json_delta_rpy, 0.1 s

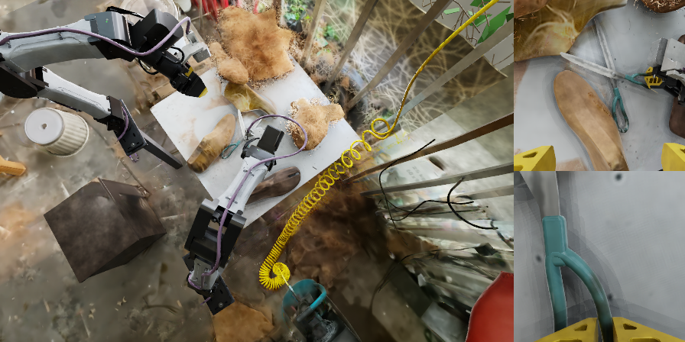R 355 -46 23, 10 29 -95, 94 -33 0, 7. L 296 172 236, 44 -41 -80, 1 -89 46, 57. Camera 236 -235 912, 10 16 -98, 85 -53 0

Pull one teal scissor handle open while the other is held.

{"right": {"position": {"x": 0.0, "y": -0.7, "z": -0.3}, "rotation": {"roll": 0.0, "pitch": 0.1, "yaw": 0.1}, "grip": 0.00}}
